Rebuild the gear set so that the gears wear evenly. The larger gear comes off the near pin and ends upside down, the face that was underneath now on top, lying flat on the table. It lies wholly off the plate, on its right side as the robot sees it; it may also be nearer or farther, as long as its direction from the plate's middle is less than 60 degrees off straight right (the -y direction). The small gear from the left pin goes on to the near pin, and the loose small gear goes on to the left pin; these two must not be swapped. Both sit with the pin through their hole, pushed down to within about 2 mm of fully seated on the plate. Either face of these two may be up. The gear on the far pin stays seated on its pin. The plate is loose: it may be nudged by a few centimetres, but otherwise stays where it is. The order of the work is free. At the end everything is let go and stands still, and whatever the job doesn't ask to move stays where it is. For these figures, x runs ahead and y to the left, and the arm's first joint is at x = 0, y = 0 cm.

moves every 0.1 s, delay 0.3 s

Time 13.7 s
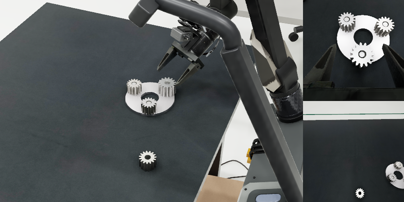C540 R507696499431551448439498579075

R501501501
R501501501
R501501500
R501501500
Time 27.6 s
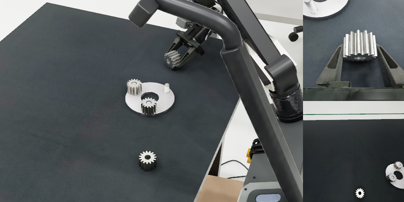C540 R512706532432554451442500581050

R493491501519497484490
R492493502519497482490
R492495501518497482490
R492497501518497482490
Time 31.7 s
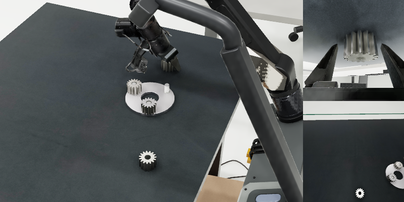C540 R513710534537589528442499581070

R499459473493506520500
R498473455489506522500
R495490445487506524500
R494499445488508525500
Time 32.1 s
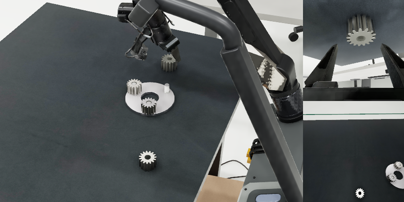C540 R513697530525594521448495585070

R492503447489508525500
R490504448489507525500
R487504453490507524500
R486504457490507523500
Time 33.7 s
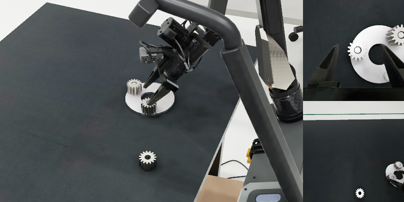C540 R494698482435576491487500599066

R502505498500501498500
R506511496500502497500
R509520496500503496500
R510526497501504495500
R505525500501504497500
R501520502500504499500
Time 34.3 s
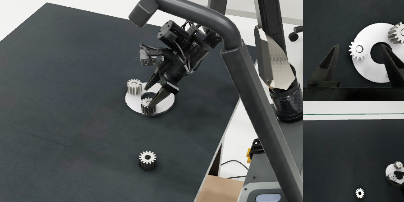C540 R495701481436577494490500600066

R497511502500503502500
R494505501500501503500
R495503501
R498503501
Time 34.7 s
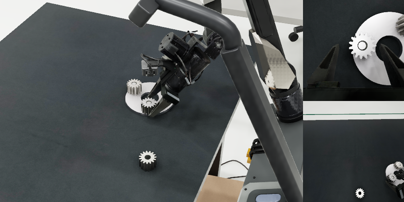C540 R495707481436577497496500600066

R500502500500500500460
R500500500500499500460
R500500500500499500460
R500500499499500500460
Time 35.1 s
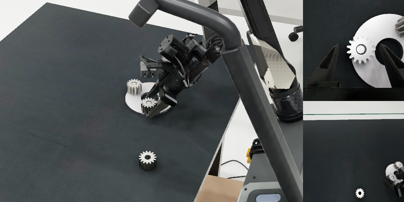C540 R494708482435576498497500600053

R500500499499500500460
R500500499500499500460
hold
hold
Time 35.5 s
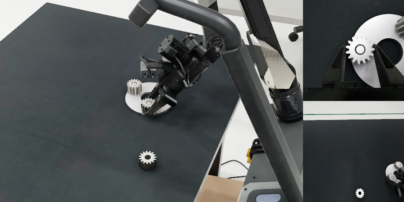C540 R494708482435576498497500600041

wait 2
R499498500
R497497500
R496492500500500501490
R494487500499501503490
R493480500499501504490
R492474500499501505490
R492473500500501505490
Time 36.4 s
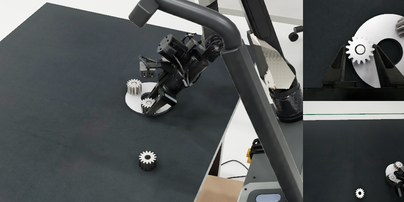C540 R494708482436577497496500600041

R493475501500501505490
R497483501500501502490
R500490503501501500490
R499493503
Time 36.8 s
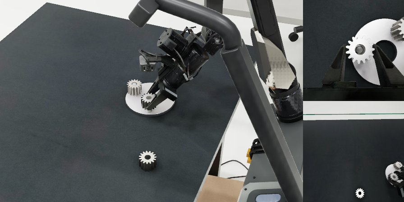C540 R494702481436577496495500600041

R496494503501502503490
R495494502500502503490
R496494502
R497496502
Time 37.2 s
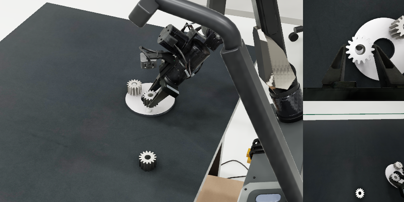C540 R495701481437578496495500600041

R496495502
R496495501
R497496501
R498498501
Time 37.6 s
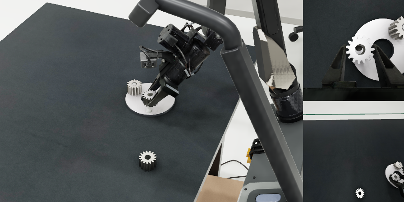C540 R495700481437578497495500600041

hold
hold
hold
hold
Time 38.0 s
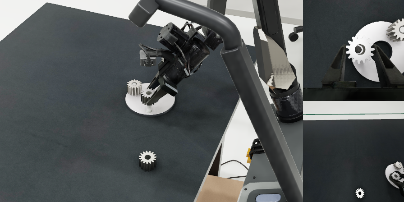C540 R494699481436577497496500600041

R498488504500500503490
R497477507500501505490
R512482527502502503490
R529493544504503499490
R535501546504501498490
R531501536502497500490
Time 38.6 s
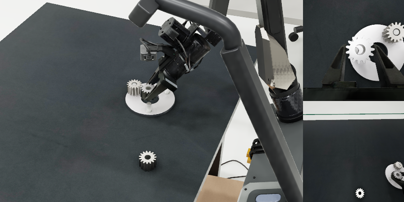C540 R494694485433574497495500600041

R525501531501496501490
R523503529501497501490
R522514515497495499490
R521525503493492498490
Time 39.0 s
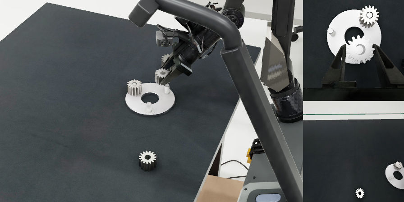C540 R505694499433574495490497599041

R511523493493491499490
R501517490495492500490
R493507490499494503490
R492503496501498502490
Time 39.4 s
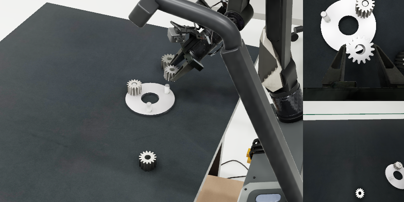C540 R511699503432572485479501598041

R497503498
R501503498
R502503498
R501503498
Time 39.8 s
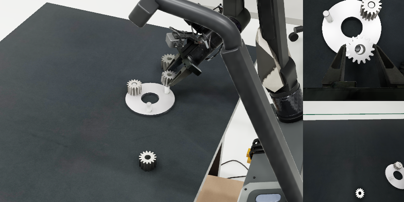C540 R508700501430569482474499596041

R502503498
R502503498
R502502499
R501501499
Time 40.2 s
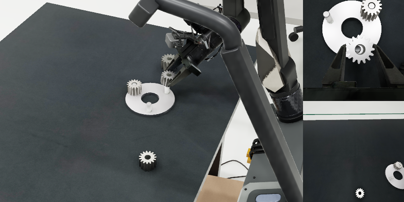C540 R507700501430569482474498596041

R501501500
hold
R503504499499501499490
R504507498
R505508498499500498490
R504507498
R501504499
R499504500500500500490
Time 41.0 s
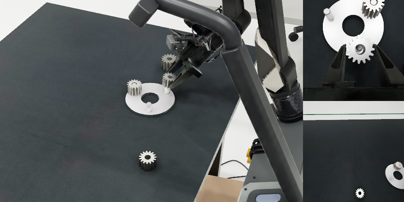C540 R509702500431570482474500597041

R497504500
R497504499500499500490
R497504499
R496505500
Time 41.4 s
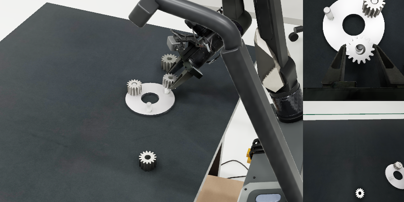C540 R509702500430569482474499597041

R500500500500500500490
R500500500
hold
hold
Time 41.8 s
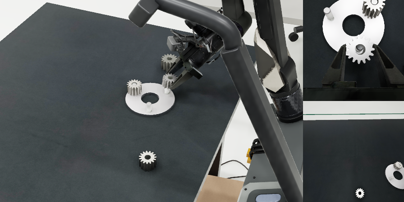C540 R508702500429569482474498597041

hold
hold
R499499501
R498497501
R497493501
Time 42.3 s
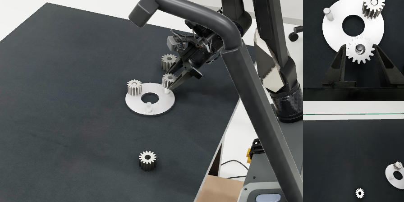C540 R508702500429568482474498597041

R495488502502500502490
R500492505502501502490
R505497506501501501490
R508502507500502499490
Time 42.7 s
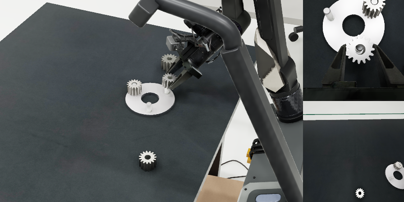C540 R508701500430569482474499597041

R507502504
R503501498499499499490
R499500493499498500490
R497499492498497501490
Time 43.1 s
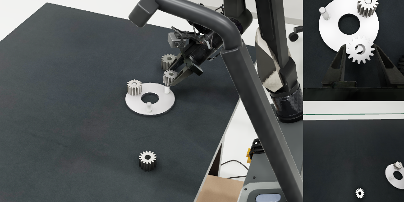C540 R510700503429569485476497597041

R497499493499497501490
R497500497
R496500499501501501490
R496500501
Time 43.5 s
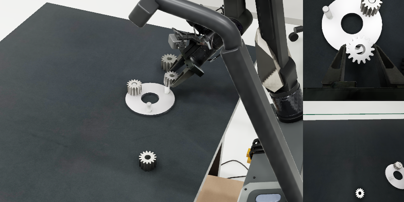C540 R510701501430569482474499597041

R498499499
hold
hold
hold
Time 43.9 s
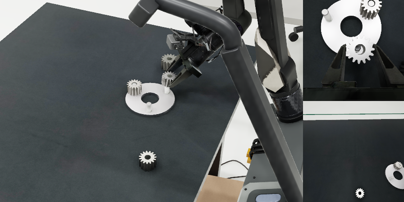C540 R508701501429569483475498597041

R501502498499499499490
R502504496
R501504496
R500504498
R499503500
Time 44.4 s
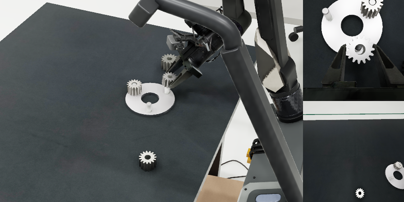C540 R508701500430569482474498597041

R498503500
R497503500
R496503499
R496504500500500500490
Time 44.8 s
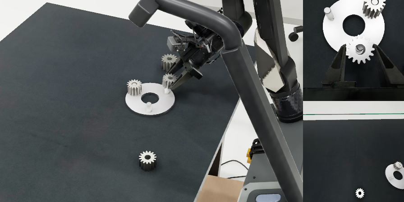C540 R508702500429569482474498596041

R496503500
R498504500
R499504500
R499504500
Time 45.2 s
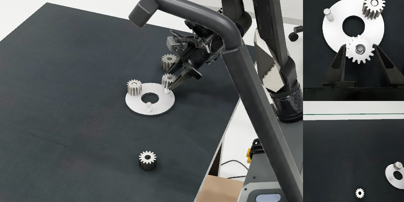C540 R508702500429568483474497597041

R499504500
R499504500
R499504500
R499504500
R499504500
R499504500
R499504500
R499504500
R499504500
R498502500
R497501500
R495496501500500500490
R493491502501500502490
R499492506501501501490
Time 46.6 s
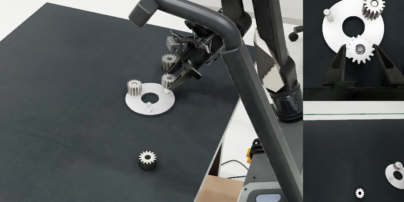C540 R508702500429568483474498597041

R506494509502502500490
R509496510502502500490
R505496505
R502498499500500500490
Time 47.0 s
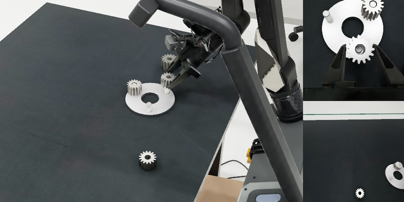C540 R508701501430570484476498597041

R500499494499498500490
R499499492498497501490
R499500492498497501490
R497500495
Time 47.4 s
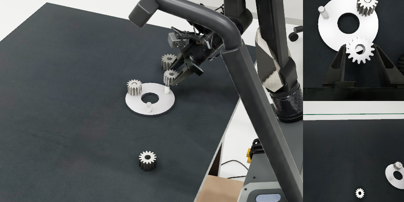C540 R509700502430570484476498597041

R495500499501500500490
R496500500
R497499500
R498498501
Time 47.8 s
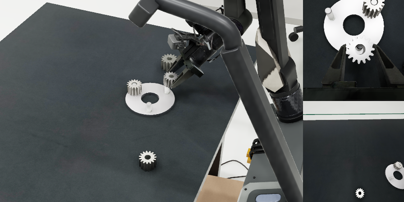C540 R509701500430569482474499597041

R498499501
R498499501
R499499501
R499499501
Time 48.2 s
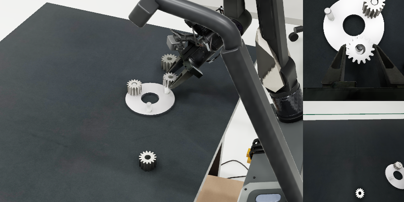C540 R509701500430569483474498597041

hold
R497499501
R496498502
R499502501
R502506499499500499490
R504508498498500498490
R504507497
R501505498
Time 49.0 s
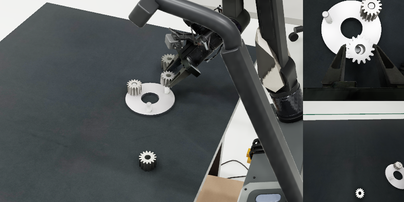C540 R507700501429568483474497597041

R499503499500500500490
R499503498
R499504498
R499504499
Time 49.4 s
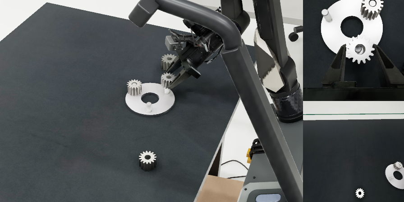C540 R507701501429569482474498597041

R499504499
R499504499
R499504499
R499504499
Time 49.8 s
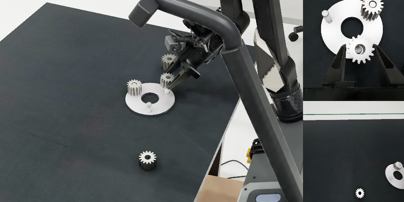C540 R507702500429568482474498597041

R499504499
R499504499
R499504499
R499504499
R499504499
R499504499
R500504499
R500504499
R500504499
R499502499
R498501500
R496496501500500501490
R495491502502500503490
R501492506502501501490
R506493508502502501490
R509496509502503500490
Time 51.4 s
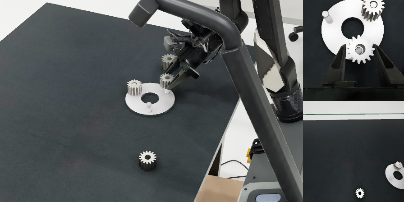C540 R506702500430569482474499597041

R508499505
R505500497499499499490
R502501493498498499490
R501501491497497500490
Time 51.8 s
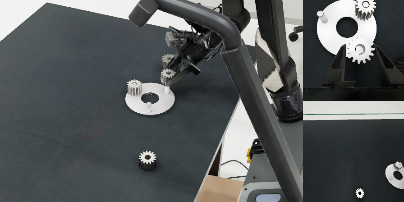C540 R508700504429569486477496597041

R501501490497497500490
R499502494499499500490
R497502498
R499502499
